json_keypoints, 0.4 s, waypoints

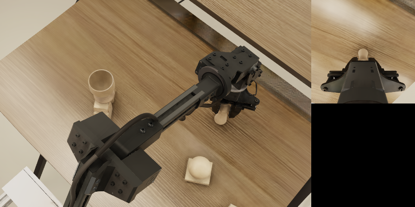R 406 -21 66, -3 0 -100, 42 -91 -1, 19. Camera 85 -139 748, 32 29 -90, 67 -74 0
{"arm": {"points": [409.5, -20.8, 185.8, 397.7, -2.7, 66.1, 414.1, -38.3, 65.5]}}

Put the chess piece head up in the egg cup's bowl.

{"arm": {"points": [329.2, 102.4, 276.8, 322.0, 117.2, 156.9, 335.8, 87.9, 156.8]}}
